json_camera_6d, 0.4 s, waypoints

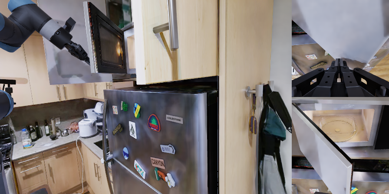R -252 -158 652, 65 58 49, 56 7 -83, 1. Camera -3, -6 -99 -13
{"arm": {"position": [-0.252, -0.158, 0.652], "rotation": [0.508, -0.815, 0.278, 0.561, 0.068, -0.825], "gripper": 0.001}}

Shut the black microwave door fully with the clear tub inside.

{"arm": {"position": [-0.215, -0.155, 0.645], "rotation": [0.478, -0.827, 0.295, 0.602, 0.064, -0.796], "gripper": 0.000}}
